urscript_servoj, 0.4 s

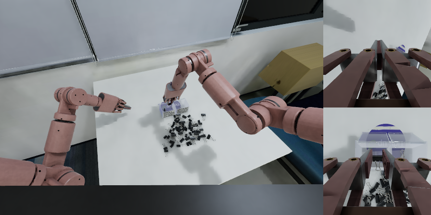R joints -32 108 87 -49 -5 82 13, 593 -43 95, 37 11 -92, 29 -96 1, 18. L joints -109 -116 92 -108 -2 87 -64, 570 187 77, 48 -46 -74, 53 -52 67, 0. Torso joints 67. Base. Camera 59 0 658, 66 0 -75, 0 -100 -1
servoj([-0.5584, 1.8810, 1.5201, -0.8604, -0.0798, 1.4310, 0.2329]) # right
rq_move(199) # right
servoj([-1.8978, -2.0222, 1.6077, -1.8851, -0.0316, 1.5178, -1.1207]) # left
rq_move(255) # left
set_torso([0.067])
set_base([0.000, 0.000, 0.0000])

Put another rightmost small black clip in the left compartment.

servoj([-0.5254, 1.8862, 1.5574, -0.6654, -0.1044, 1.2596, 0.2302]) # right
rq_move(218) # right
set_base([0.000, 0.000, 0.0007])
